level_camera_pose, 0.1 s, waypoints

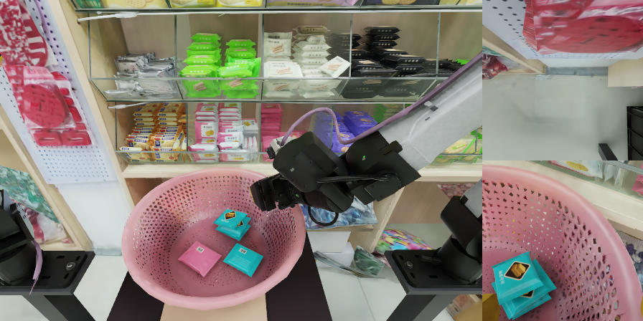R 70 331 399, -40 51 76, 87 -4 49, 77. L -577 108 518, -1 88 47, 100 1 1, 94. Camera 415, 0 56 83, 100 1 0
R518583350460551576587496549077 L356527379499588547600501501094

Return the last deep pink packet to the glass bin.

R500591331448569550566497575077
